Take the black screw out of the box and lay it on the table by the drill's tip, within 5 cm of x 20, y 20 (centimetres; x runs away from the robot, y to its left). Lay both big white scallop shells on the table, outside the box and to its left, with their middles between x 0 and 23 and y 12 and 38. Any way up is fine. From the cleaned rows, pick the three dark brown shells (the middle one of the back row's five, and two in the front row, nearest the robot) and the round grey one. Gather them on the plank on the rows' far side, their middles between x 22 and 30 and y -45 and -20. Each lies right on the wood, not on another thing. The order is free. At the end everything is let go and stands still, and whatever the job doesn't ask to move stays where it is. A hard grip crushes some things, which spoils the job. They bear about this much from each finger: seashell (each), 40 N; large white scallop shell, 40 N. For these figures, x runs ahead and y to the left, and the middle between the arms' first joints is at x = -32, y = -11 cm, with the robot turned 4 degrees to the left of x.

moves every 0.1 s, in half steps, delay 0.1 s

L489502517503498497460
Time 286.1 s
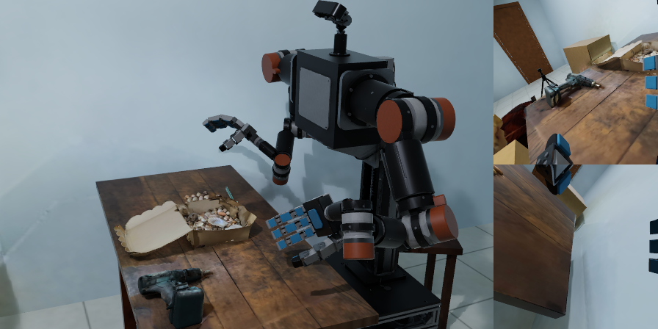C520 R471680817426562475534502406142e550672849 L526677578412534467465500594144e602662573

L479506535504498495460
L460510569508496490464e484504515
L444514597512494485460e472506526
L437516611512494485505
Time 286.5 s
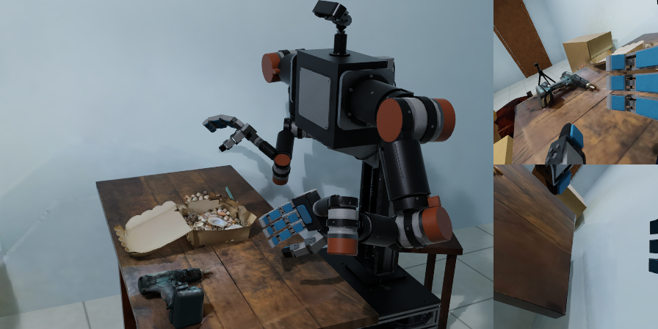C520 R471680817426562475534502406142e550672849 L519679589416541466461498592055e598663577

L430516617514494484500
L430516619516494485500
L431514620514494484500
L431514620514494484500
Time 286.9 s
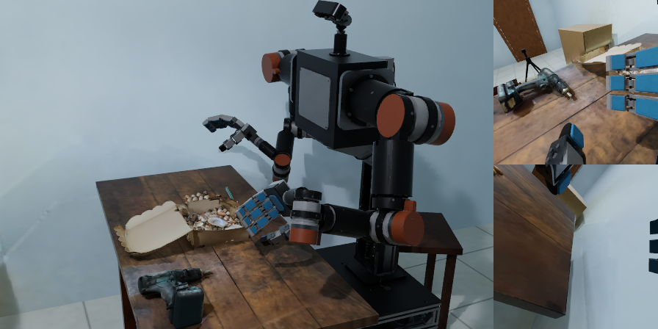C520 R471680817426562475534502406142e550672849 L505683614424555466455493589056e586665590

L431514620514492484500
L433516621515492482500
L431516620514494484500
L432514618514494484500
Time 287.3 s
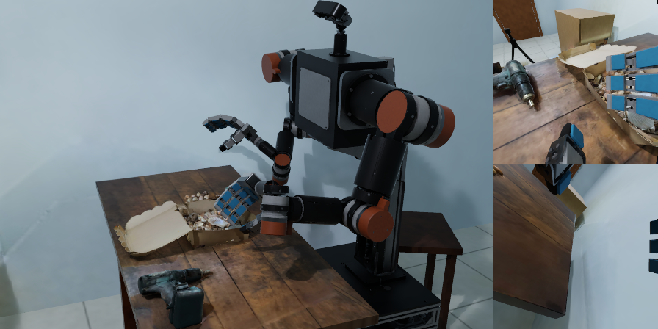C520 R471680817426562475534502406142e550672849 L490687639435568468448491585057e573662606

L434514619515492482500
L437514616514494484500
L439512610514494486500
L457508578510496489500
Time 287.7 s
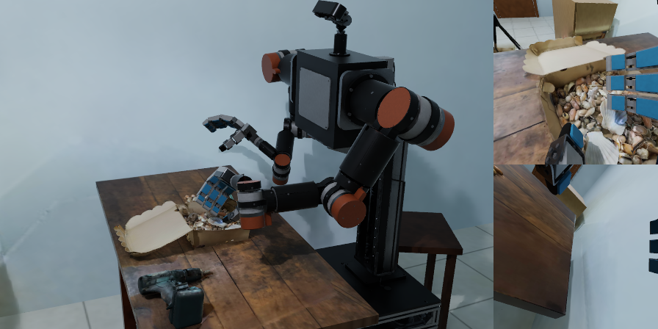C520 R471680817426562475534502406142e550672849 L474691666447580473441489580057e560653621

L473504552507498492500
L487502525
L498498506e496496492
Le500500489
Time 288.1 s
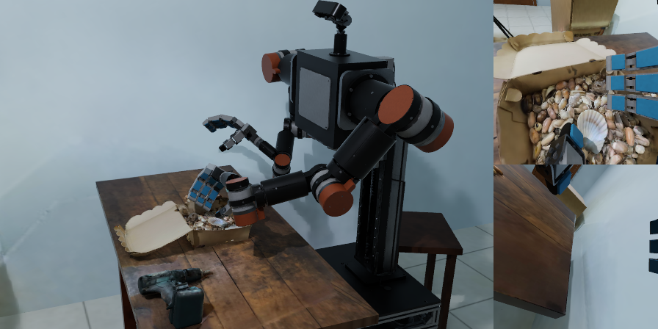C520 R471680817426562475534502406142e550672849 L470692673450583475440488579057e555647625

hold
hold
hold
hold
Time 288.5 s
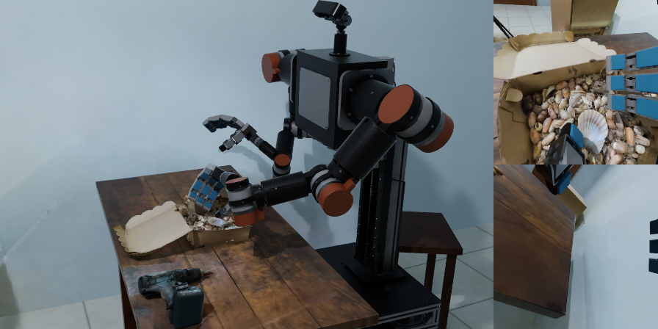C520 R471680817426562475534502406142e550672849 L470692672450583475440488579057e555647624

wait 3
L499508502
L499516502
L499526504503500499500
L499534504
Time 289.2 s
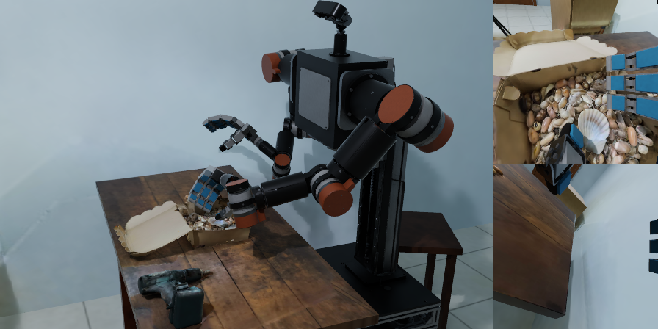C520 R471680817426562475534502406141e550672849 L470696673450583475440488579057e555647624

L499530502
L499526502502498501500
L499520502
L502518501e494492487
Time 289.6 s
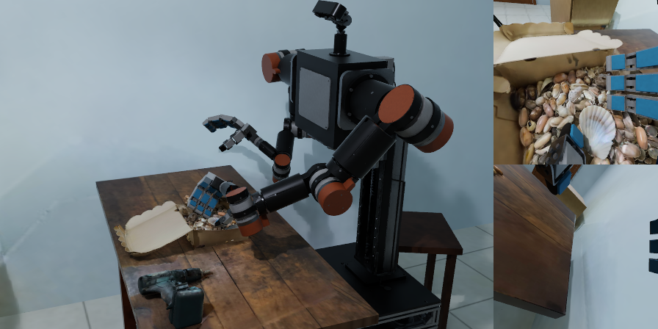C520 R471680817426562475534502406141e550672849 L470700674449583476440486579056e554646624

L501518498e493490485
L500500500500500500500
L500500500
L501496503
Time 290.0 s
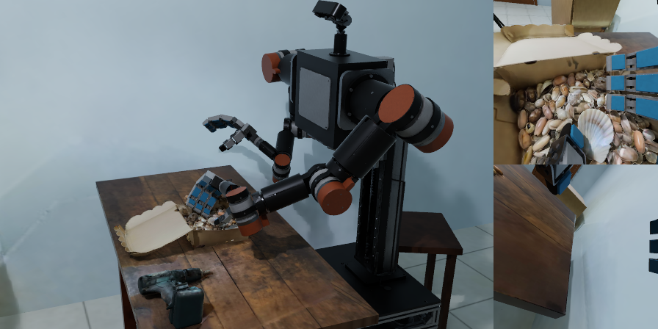C520 R471680817426562475534502406141e550672849 L469699674449583476439486578057e554646624

L499490502
hold
hold
hold
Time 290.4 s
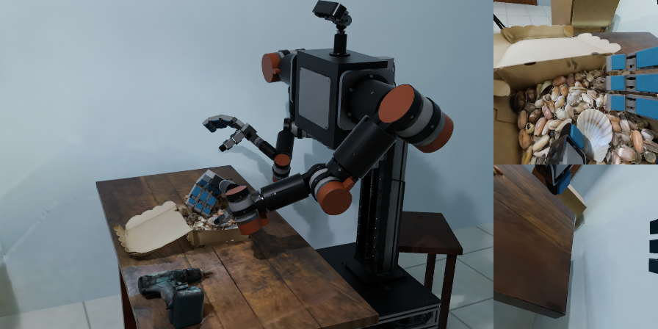C520 R471680817426562475534502406141e550672849 L469698674449583476439486578057e554646624

L500486500
L500474500
L514460486491498501500
L527448473482498502500
L549458452464498504500
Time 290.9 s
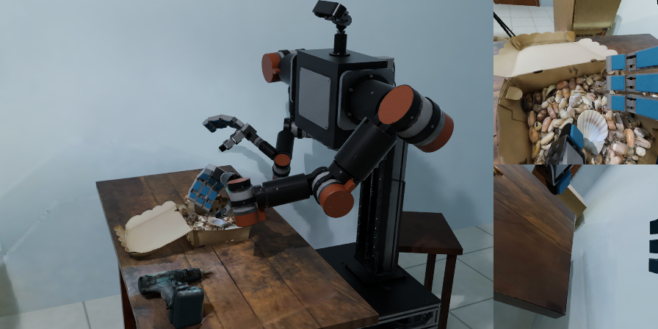C520 R471680817426562475534502406141e550672849 L472689671450581470438491578057e558650620

L569468433450496503500e537532437
L574476429446496504500e529518432
L573482426446496504500
L553486447460496505500
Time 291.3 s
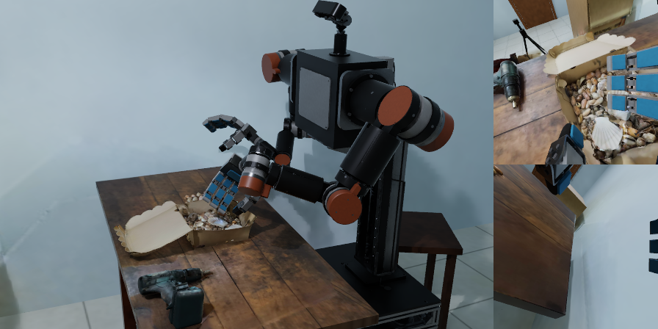C520 R471680817426562475534502406141e550672849 L486684658451566443436517575059e563655612

L533490467475498504500
L514496484489500500500
L501498496
hold
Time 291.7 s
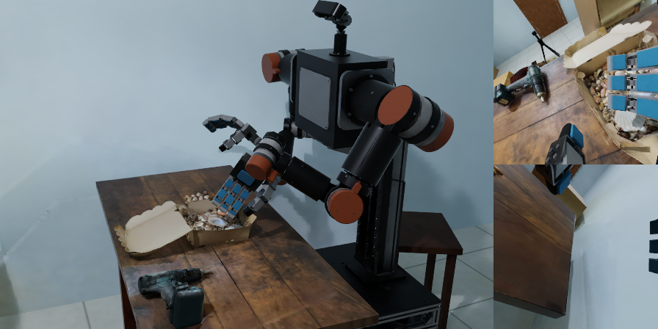C520 R471680817426562475534502406141e550672849 L492683652451556433434527570060e565655608

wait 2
L501518504498498499500
L501538509499498497500
L502544507
L501542503
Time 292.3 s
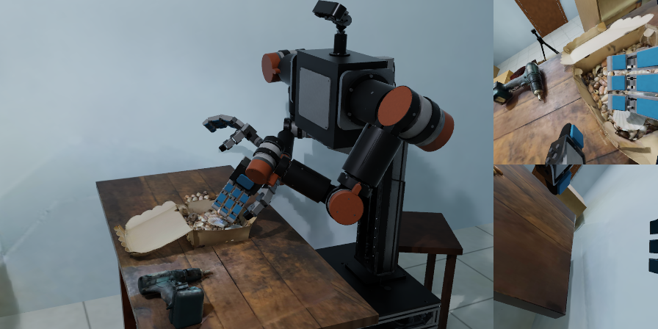C520 R471680817426562475534502406141e550672849 L492688653452556432434528570060e566656609

L502530501
L502520501
L502512501
L502506501
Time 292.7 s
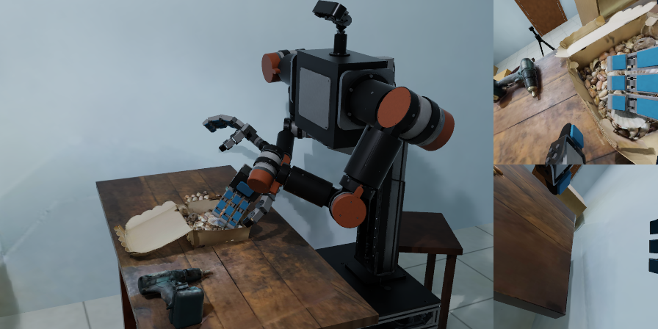C520 R471680817426562475534502406141e550672849 L492693653452556432434528570060e568658609

L494502492
L487502483
L480500478
L476500479
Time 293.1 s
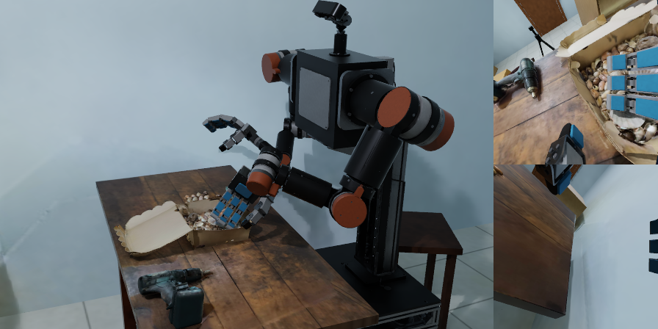C520 R471680817426562475534502406141e550672849 L491694651452556432434528570058e567658608

L469500478
L467500480
L468498482
L469498485
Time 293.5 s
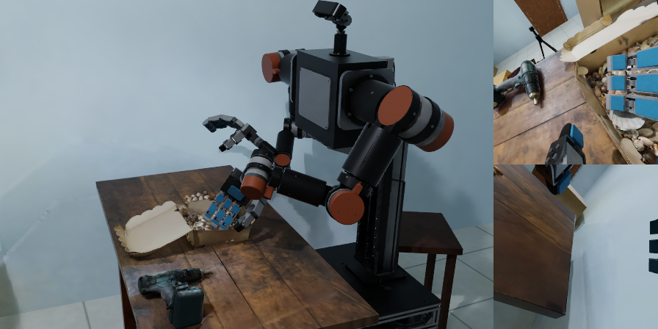C520 R471680817426562475534502406141e550672849 L484694647452556432434529570058e564655608

L472498488
L478498490
L489496494
L496494499
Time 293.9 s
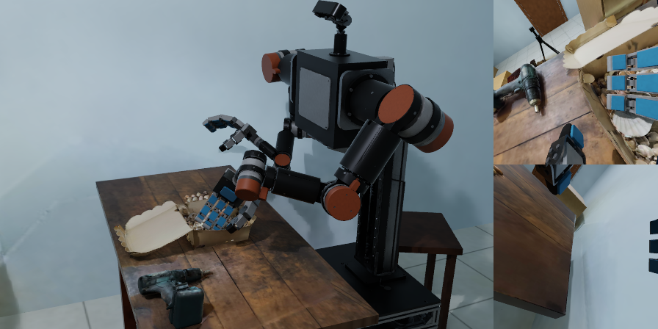C520 R471680817426562475534502406141e550672849 L479694644452556432434529570059e561652608

L498480499
L501466498
L498462499
L498462499
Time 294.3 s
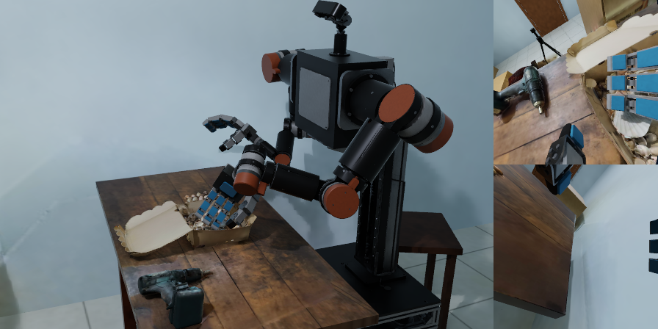C520 R471680817426562475534502406141e550672849 L479689644453556432434529570059e560650608

L498478499
L498494499
hold
hold
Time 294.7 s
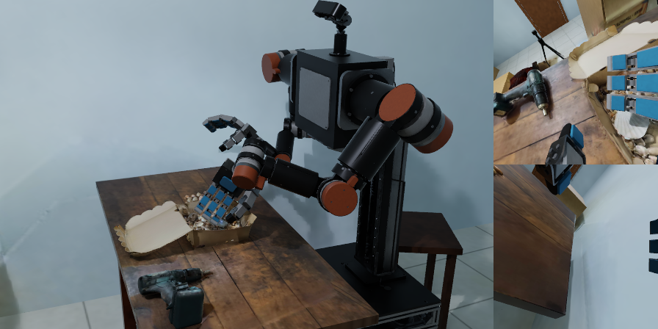C520 R471680817426562475534502406141e550672849 L479685644452556432434529570059e558648607

L496504499500520500500
L493508495497542501500
L492510493496550499500
L492512493496556499500
L495522496498534499500
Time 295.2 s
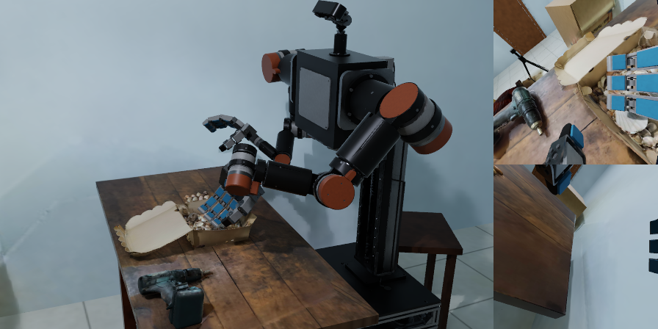C520 R471680817426562475534502406141e550672849 L477688643429554454466530589059e555643605

L499532497498510499500
L500528500
L502520501
L502510501
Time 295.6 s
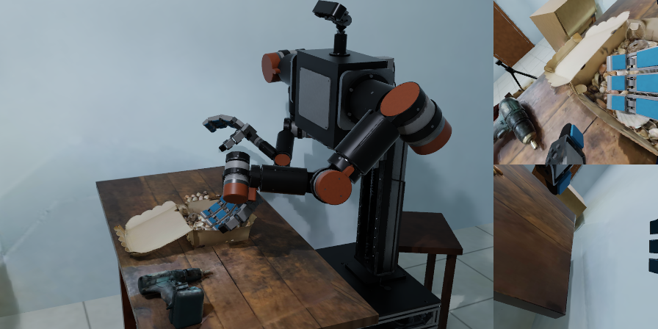C520 R471680817426562475534502406141e550672849 L477692643427554457469531590059e553641605

L502504501
L496502505
L491502507
L488500509
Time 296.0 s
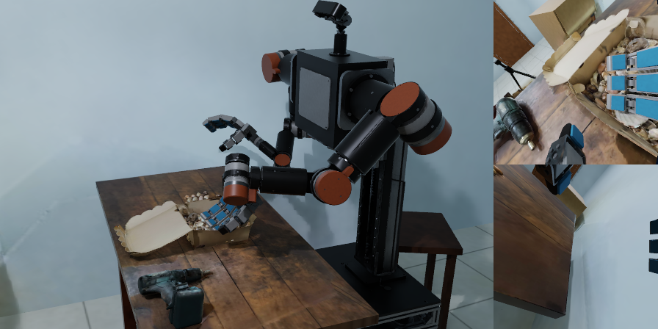C520 R471680817426562475534502406141e550672849 L476694644427554457470531590058e553641606

L486498510
L488498509
L492500506
L497498503
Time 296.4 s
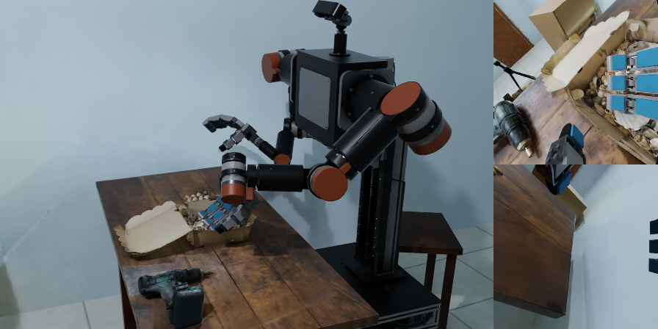C520 R471680817426562475534502406141e550672849 L474694645427554457470531590058e551639608

L499494502
L500480500
L500468500
L499480502503490503500
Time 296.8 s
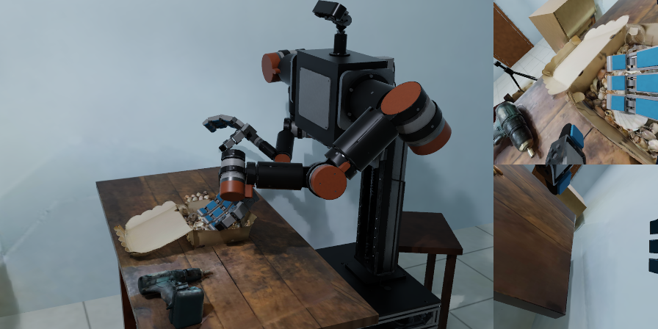C520 R471680817426562475534502406141e550672849 L474691646428554457470531590058e551639608

L500494506509482505500
L503502514516466510500
L502500518522448514500
L505502521526442516500
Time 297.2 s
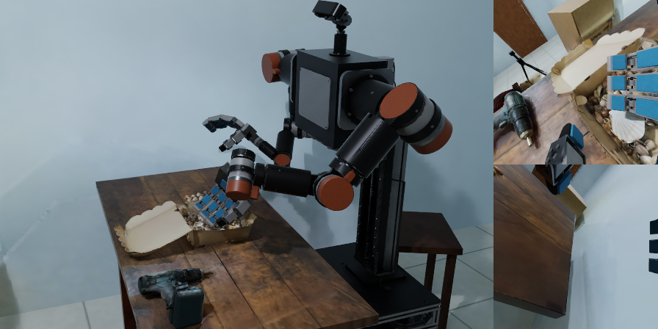C520 R471680817426562475534502406141e550672849 L473688648435554447449520583059e557647608

L507502522528440516500
L508500524527438518500
L508500526526438518500
L508500526527438518500
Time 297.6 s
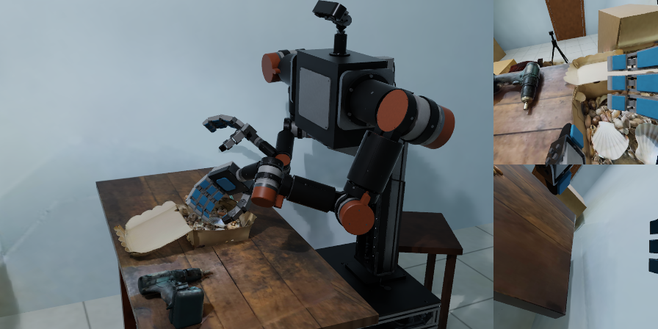C520 R471680817426562475534502406141e550672849 L474688652457560432414497551060e574663616

L508500526528438516500
L508502526528438516500
L508502526528440516500
L510510520520460509500e544490578
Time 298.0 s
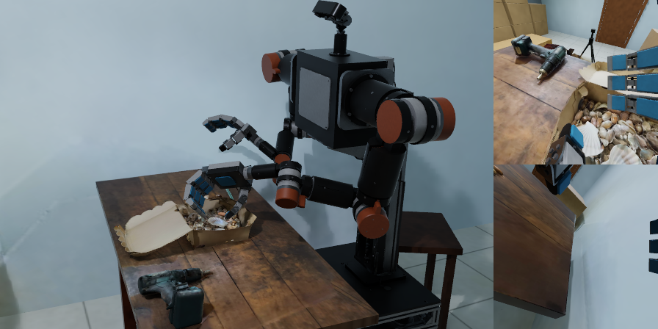C520 R471680817426562475534502406141e550672849 L475687658484571432403476497060e591669639

L506514513511478504500e519494530
L501510509507484505500
L501512509507484505500
L502516507504488501500
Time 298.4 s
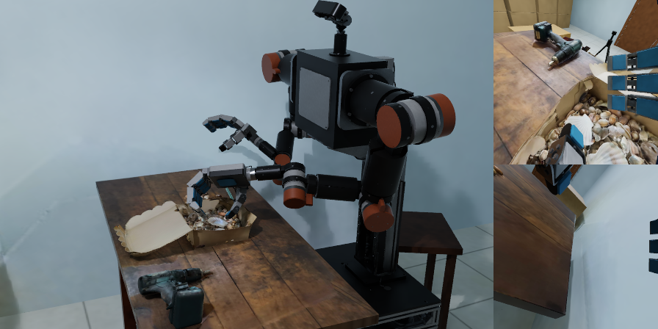C520 R471680817426562475534502406141e550672849 L476689660491575435405473482060e597668648

L502520505502494501500
L502512501e501506490
L502504501
hold
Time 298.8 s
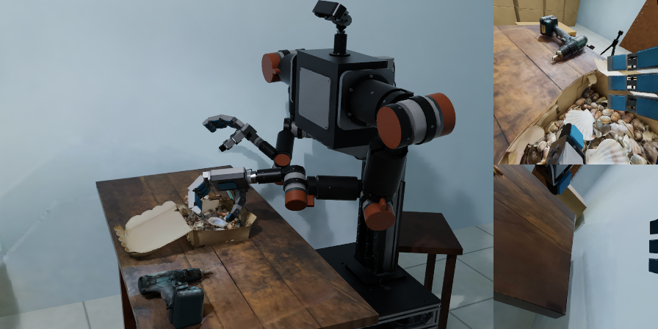C520 R471680817426562475534502406141e550672849 L476692660493576436406473478060e598667650

hold
hold
hold
hold
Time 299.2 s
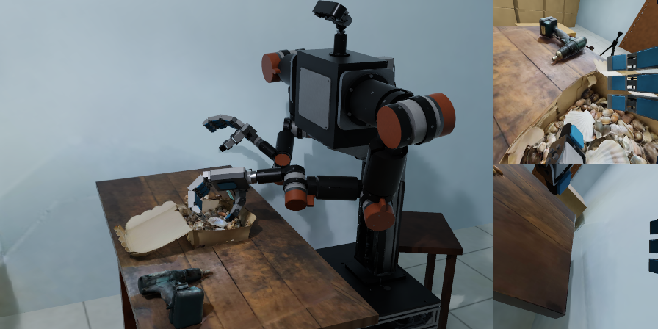C520 R471680817426562475534502406141e550672849 L476692660493576436406473478060e598667650

L501508498497502497500
L501516498494504494500
L501526496492504493500
L502536494490504492500
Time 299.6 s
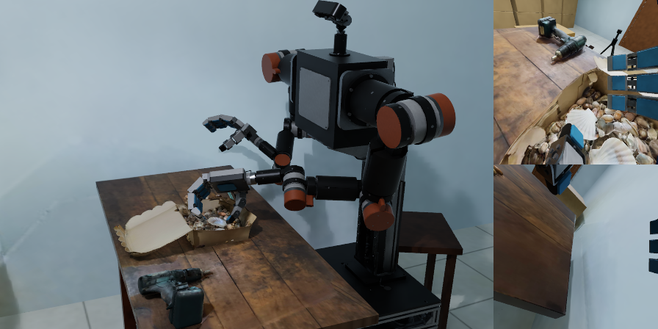C520 R471680817426562475534502406141e550672849 L476695660494574433405475481060e597667649

L499534496494502494500
L499528497
L501522498e495508477
L500516500e497506480
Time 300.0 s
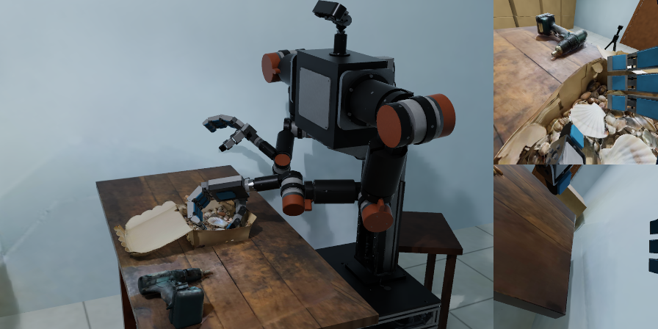C520 R471680817426562475534502406141e550672849 L476702660496573431404478483060e596668647

L499508497
L500506500
hold
hold
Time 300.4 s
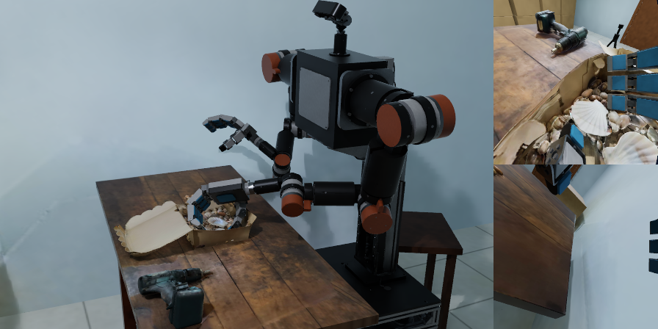C520 R471680817426562475534502406141e550672849 L476704660496572431404478483060e596669645

hold
hold
L500502500500500500463
L500502500500500500463
L500500500500500500510
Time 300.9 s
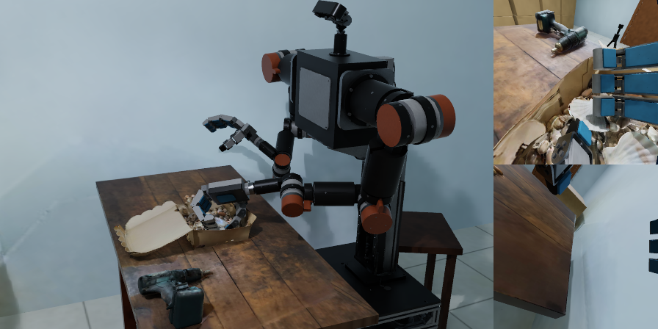C520 R471680817426562475534502406141e550672849 L476704660496572431404478483016e595669645

hold
hold
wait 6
L500494500
L500488500
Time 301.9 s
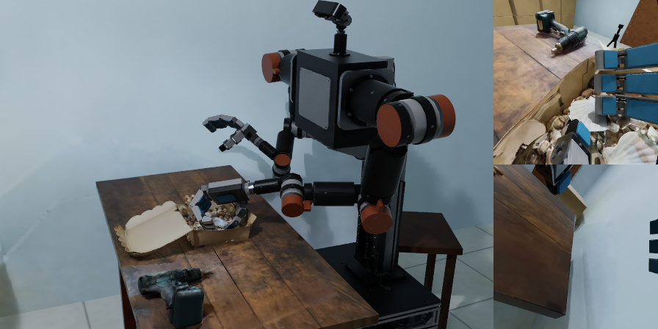C520 R471680817426562475534502406141e550672849 L476703660496572431404478483019e595668645

L500470500
L501450498
L501454498
L500464500e493498502
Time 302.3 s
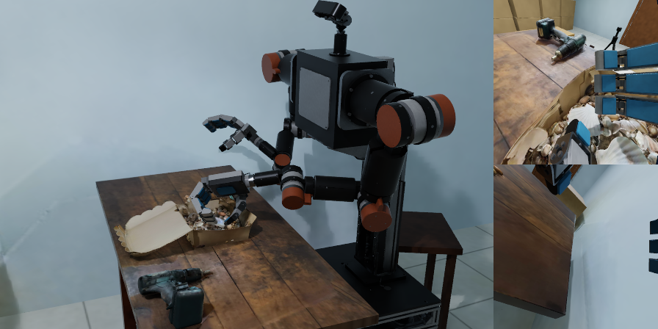C520 R471680817426562475534502406141e550672849 L476696660496572431404478483020e595667648

L498480499e494500494
L497492497
hold
hold
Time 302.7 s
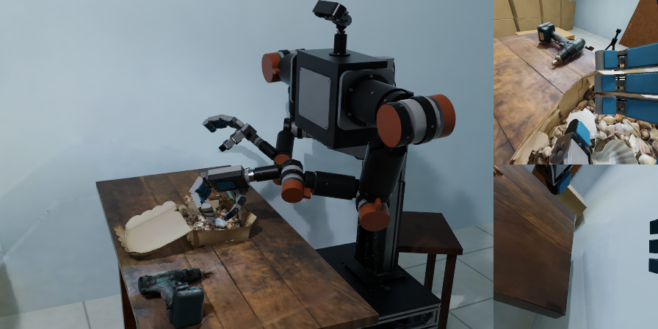C520 R471680817426562475534502406141e550672849 L476692660496572431404478483020e594668646

L500500506504510499540
L497500514511520500540
L494500523518538498524
L492502533525554496508
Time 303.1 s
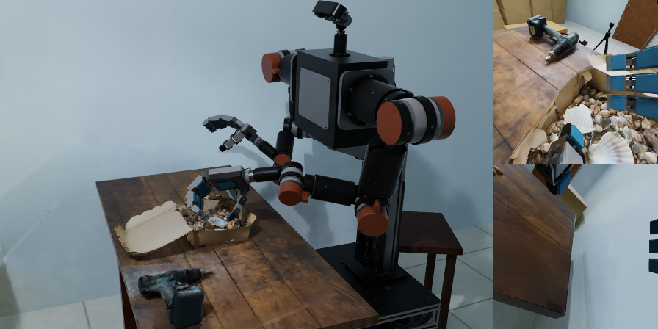C520 R471680817426562475534502406141e550672849 L476693665486579441402480497061e589667631

L489500519520544499505
L491502507513530498500
L500498519509526499500
L495504502504516499500
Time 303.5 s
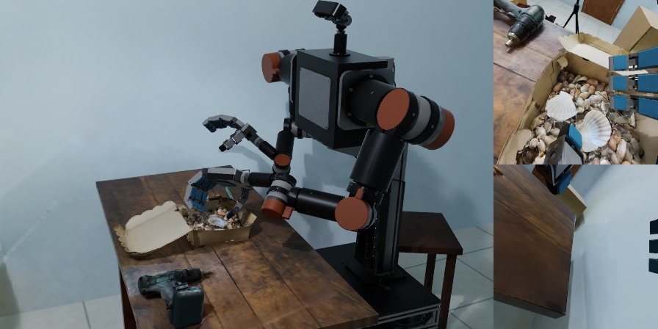C520 R471680817426562475534502406141e550672849 L475692670473586457404480520065e577662602

L493508502508518496500e523530538
L500506517517522493500
L498500518518520496500
L497500509509510499500
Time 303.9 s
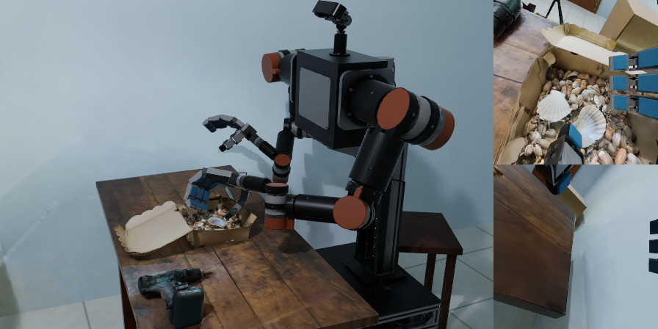C520 R471680817426562475534502406141e550672849 L474693672468589467408480534065e576662603

hold
hold
hold
L501508498496500499500
L501518498494500500500
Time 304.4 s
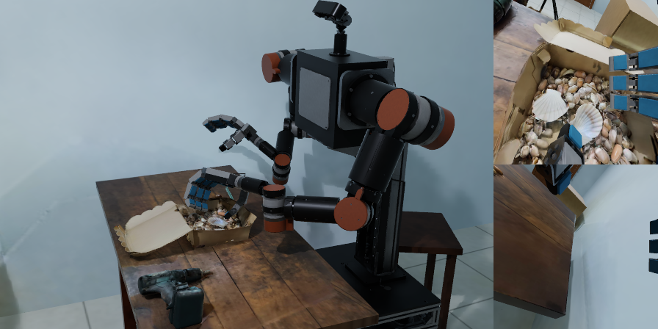C520 R471680817426562475534502406141e550672849 L474693672468590469409479535065e576662606

L503530499492502499500
L503538499492500497500
L502534501
L502528501
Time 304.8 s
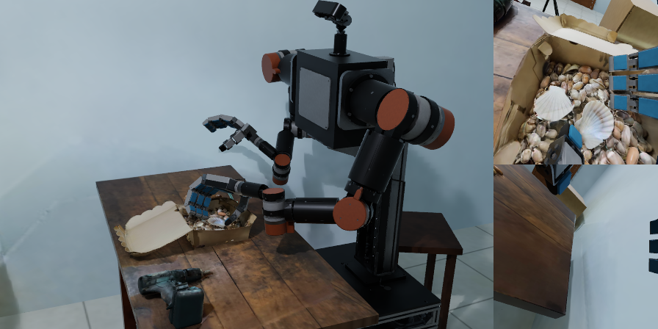C520 R471680817426562475534502406141e550672849 L474700672468588465409482537065e576663607

L502522501
L500518500
L500512500
L499508502
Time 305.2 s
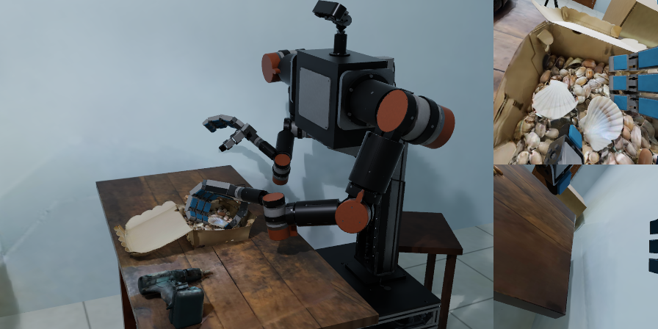C520 R471680817426562475534502406141e550672849 L474704672469588465409482537065e577664610

L500504500
hold
hold
hold
L500500500500500500461
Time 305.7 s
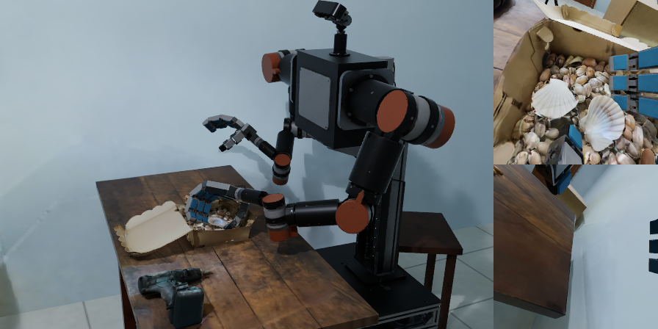C520 R471680817426562475534502406141e550672849 L474705672469588465409482537065e577664611

L500500500500500500461
L500500500500500500507
hold
hold
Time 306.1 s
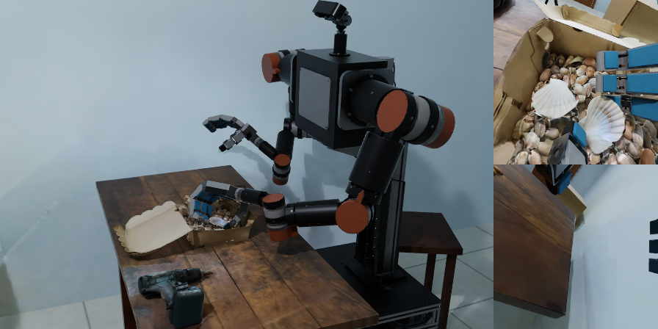C520 R471680817426562475534502406141e550672849 L474705672469588465409482537031e577664611

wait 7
L500494500
L500490500
L500470500
L500450500
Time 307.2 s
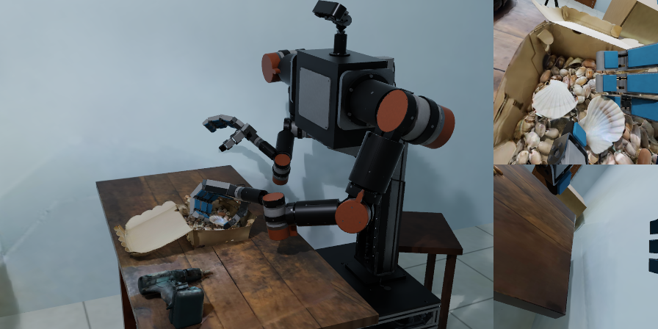C520 R471680817426562475534502406141e550672849 L474702672469589465408483536030e576663609

L498452499
L498462499
L501480498
L501494498
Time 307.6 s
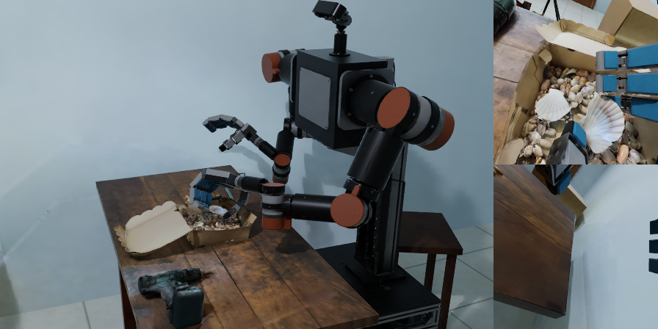C520 R471680817426562475534502406141e550672849 L474694672469588465409482536030e574660603

hold
hold
hold
L504490495
L506480489
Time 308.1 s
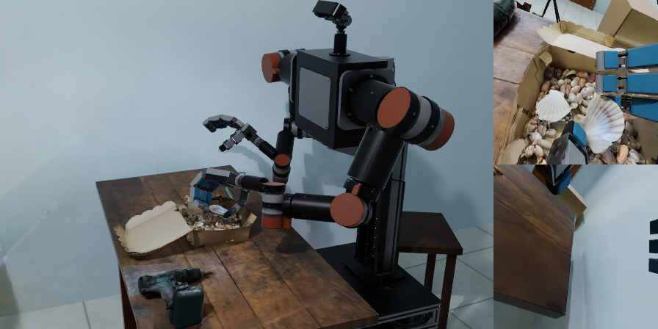C520 R471680817426562475534502406141e550672849 L475693672469588465409482536030e574659600

L524474462
L542470436
L558480408
L570490393
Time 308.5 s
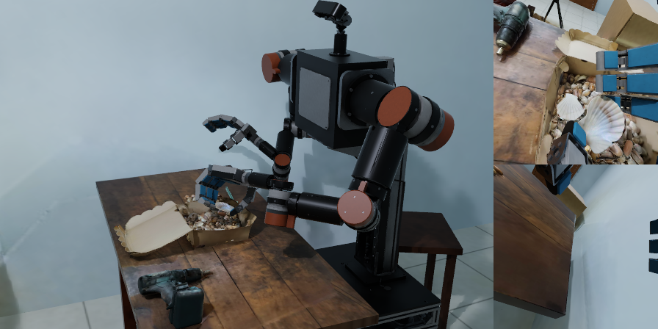C520 R471680817426562475534502406141e550672849 L481688662469588465409482537030e579657589

L575494387e592498420
L577494387e599494431
L567504401
L558514415
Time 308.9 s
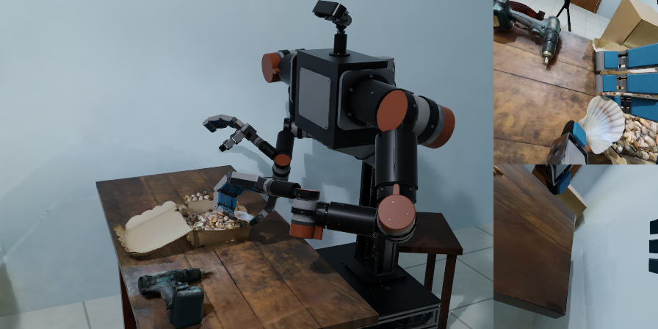C520 R471680817426562475534502406141e550672849 L497686639468588465409482537030e597656573

L537538445
L518558473
L510566491
L503568499
